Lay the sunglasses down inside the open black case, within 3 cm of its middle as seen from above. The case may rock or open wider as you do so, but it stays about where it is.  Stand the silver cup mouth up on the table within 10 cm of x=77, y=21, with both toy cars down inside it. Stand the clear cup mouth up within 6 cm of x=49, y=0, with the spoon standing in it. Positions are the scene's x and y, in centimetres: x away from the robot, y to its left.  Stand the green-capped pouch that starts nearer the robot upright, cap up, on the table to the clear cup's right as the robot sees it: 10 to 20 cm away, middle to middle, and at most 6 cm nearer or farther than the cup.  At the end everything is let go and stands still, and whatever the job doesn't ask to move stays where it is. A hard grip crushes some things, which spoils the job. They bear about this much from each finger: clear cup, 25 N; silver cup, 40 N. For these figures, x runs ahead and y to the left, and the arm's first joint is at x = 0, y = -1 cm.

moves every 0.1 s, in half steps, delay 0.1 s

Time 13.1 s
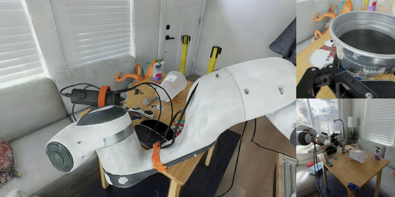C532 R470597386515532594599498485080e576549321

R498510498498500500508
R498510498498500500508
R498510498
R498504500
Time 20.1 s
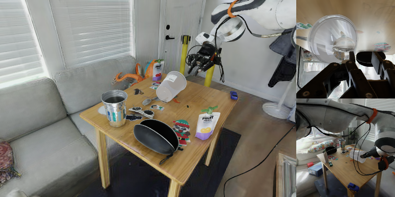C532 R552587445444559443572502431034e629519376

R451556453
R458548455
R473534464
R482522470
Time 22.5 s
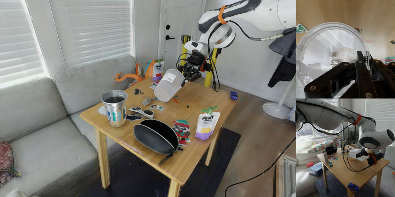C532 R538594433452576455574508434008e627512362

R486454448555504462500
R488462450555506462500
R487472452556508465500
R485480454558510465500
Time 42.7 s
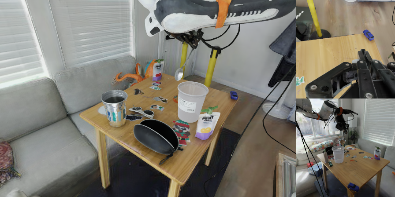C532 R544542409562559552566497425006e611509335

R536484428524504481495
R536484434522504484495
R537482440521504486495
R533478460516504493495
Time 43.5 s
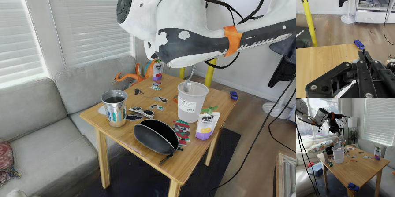C532 R546545398568544559567496426006e612508331

R522468492507506506495
R518474492505504505494
R512484492
R505492495
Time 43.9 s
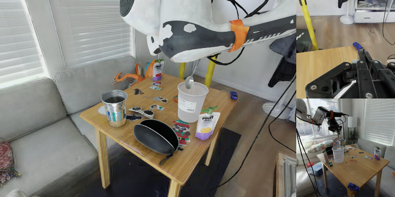C532 R549541397568544559565500424006e614507331

hold
R498504502
R498504502
R498504502
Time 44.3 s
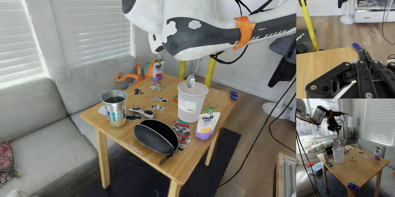C532 R550540397568544559565500424006e615507330

R496502501
R496502501
R496500501
R496500501
R496500501
R496500501
R501520506
R508540512
R508562512
R506576511
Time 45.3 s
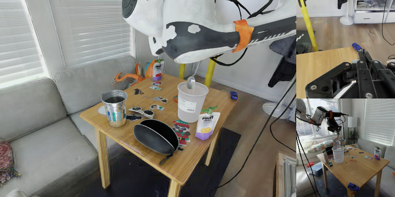C532 R550543398569542559565500424006e615507331

R505584507
R504586503
R504586501
R504584501495500503494
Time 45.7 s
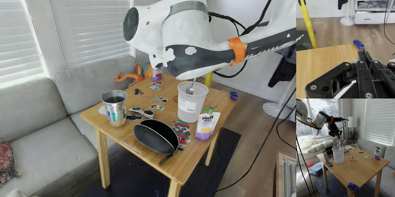C532 R550554398569541560565500424006e614507331

R504584501495500503494
R504584501495500505494
R504584501495502505494
R504584499495502505494
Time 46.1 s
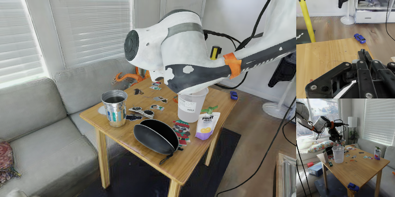C532 R550565399569541560566500425006e613508331

R504570499495502505494
R504558499495502505494
R502544498495502505494
R502536498495502505494
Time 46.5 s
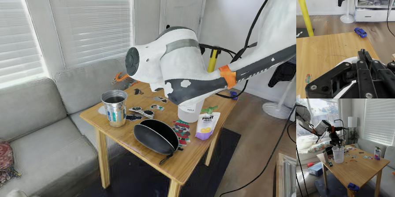C532 R550572399569541560565500424006e612509332

R502528498495500505494
R502522498495500505494
R503518496495502505494
R503516496497502505494
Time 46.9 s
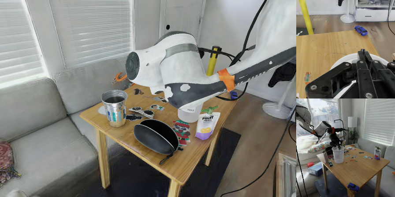C532 R550574399569541560566499425006e611509332

R503516496497502505514
R502514498497502505512
R502508498497500504511
R502504498
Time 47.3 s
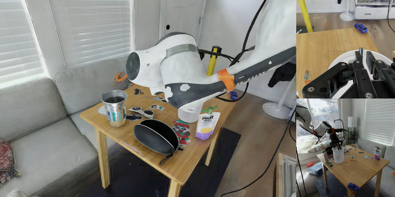C532 R550576399569543559565500424018e611509332

R502500498
R502498498
R502496498
R502496498
R502496498
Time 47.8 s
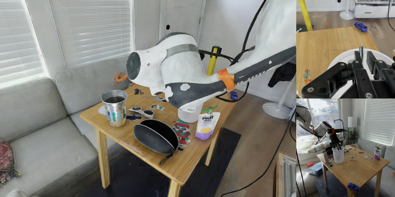C532 R550576398568543559565500424017e612509332

hold
hold
hold
hold
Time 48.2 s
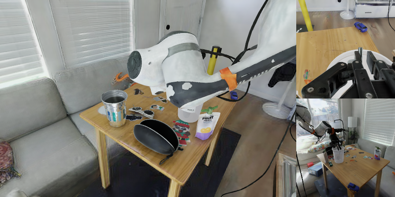C532 R551576398568544559565500424017e613508332

hold
R500470502
R500438502
R500432492495502505500
R499430484490504508500
R499450473485506513527
R501468467481508514527
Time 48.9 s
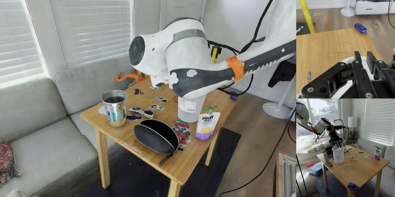C532 R551569397566549557565503424020e616506332

R499482465478510516524
R499488465478510518514
R495492466479508520505
R492494468481508523500
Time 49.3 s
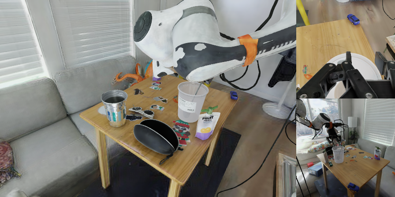C532 R552567391563561548561500420044e621504331

R492494468481508523500
R495496466483508523500
R495498466483508523500
R497500467483508525500
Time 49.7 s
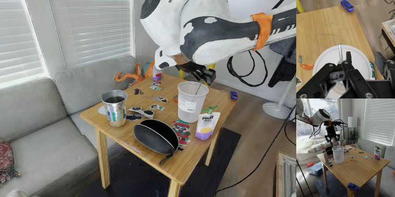C532 R551567386557572540557500418044e626502331

R499502467483508525500
R501502467484508525500
R503502466484510525500
R505502466484510525500
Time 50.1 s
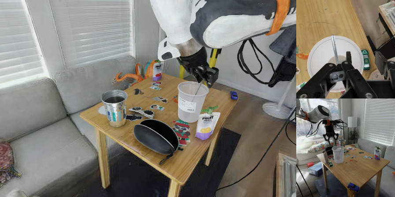C532 R550566381548582531554500416044e631501331

R505504466484508525500
R505504468484508525500
R505504468484508525500
R505504468484508525500
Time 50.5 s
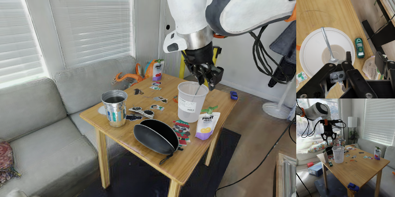C532 R550566376538590522550500413044e639499330

R505504468486508526500
R507504469486508526500
R507504469486508526500
R507504469486508526500
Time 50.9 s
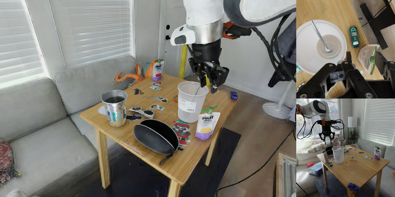C532 R550566370526595514546500411044e647498328

R505504468486508528500
R505504466486508528500
R505504466486508528500
R507504467486508528500
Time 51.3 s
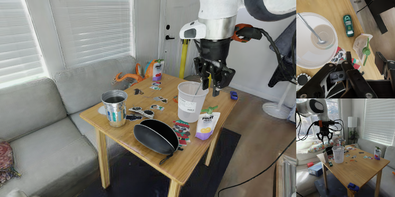C532 R549566365513599507542501409044e655498327

R506504471487506524500
R505504475489506522500
R505504485493504515500
R504504493496502507500
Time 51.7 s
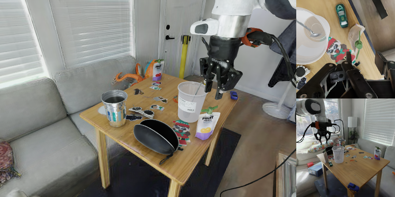C532 R550566361502600501539501408044e663499325

hold
hold
R496502501
R493502503
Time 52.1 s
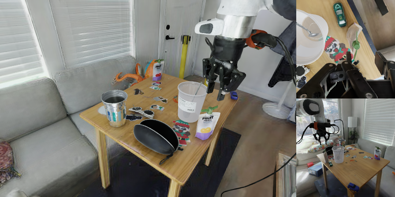C532 R551567361500600501538501408044e666499325

R495500503
R496500501
R494500499
R494500499
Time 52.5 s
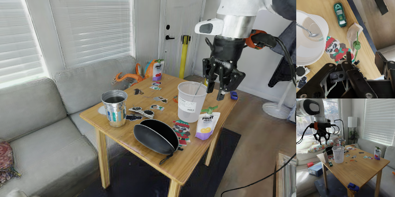C532 R551567361500600501538501407044e666499325

R494500499
R496500501
R495500503
R497498504
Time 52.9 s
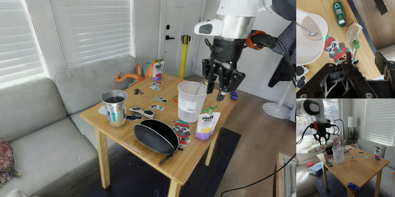C532 R550567361500600500538500408044e665499325

R497496504
R498496502
R498496502
hold
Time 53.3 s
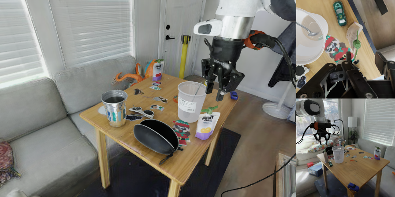C532 R550567361500600500538500408044e665499325

hold
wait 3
R506528501
R507556504498504500500
R507578504
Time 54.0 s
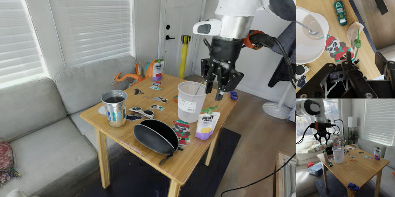C532 R550568361501600500539500408044e664499326

R507592504
R508582500
R509566498
R507548497
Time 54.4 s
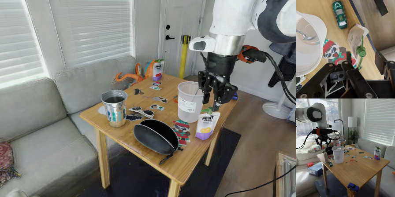C532 R550580362502600499538499408044e663499326

R506538499
R506526499
R506520499
R506514501
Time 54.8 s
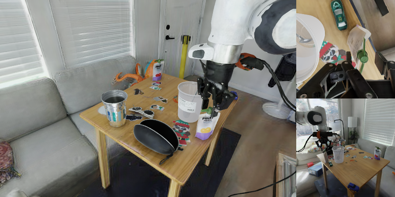C532 R550583361502600499538499408044e663499326

R506512501
R506510501502502502460
R506510501502502502460
R506510499502502502460
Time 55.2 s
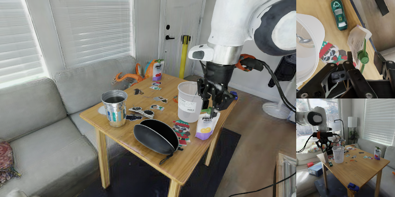C532 R550584362501600500538499408031e663499326

R506506499502502502469
R507500497502502502479
R507500495502500502487
R505500495500500500489
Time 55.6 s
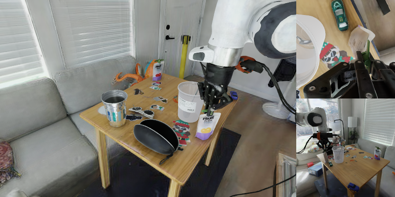C532 R550585362500600500538500407010e664499326

R505500497500500500490
R502482498500500498490
R500464500500502498490
R500436500
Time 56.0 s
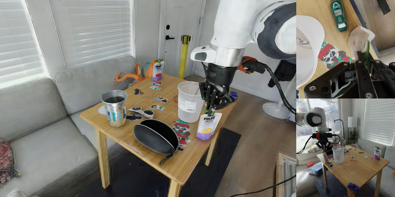C532 R551584361500600500538500407010e665499325

R500410500
R500390502
R498382502
R498378502
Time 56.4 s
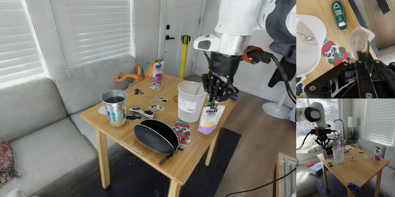C532 R551573361499600501538501407010e667499325

R495376503
R496364507
R497352514
R500370537
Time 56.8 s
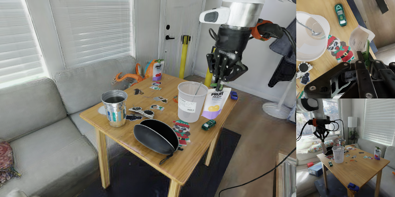C532 R552556361498600501537502407010e667499324

R502396560
R507436602497498493490
R515464634497496493490
R517482643498496491490
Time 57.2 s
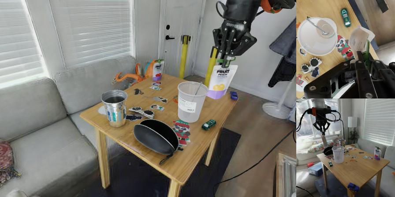C532 R555544371497600501536502407010e665499325

R519488635500496492490
R518488620500496492490
R516488612502496492490
R516486608502496492490
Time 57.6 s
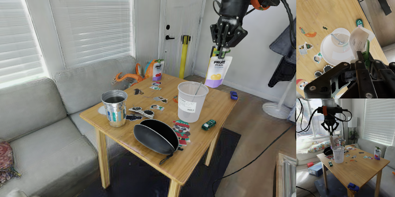C532 R559544389497600499536501407010e661499328

R516486608502496492490
R517486614502496492490
R520488621502496492490
R523492636502496490490
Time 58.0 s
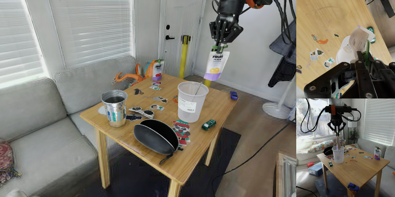C532 R562544403496600500536501407010e657498331

R524496648502496490490
R519518633500496492490
R512536611500496492490
R499578573499496494490
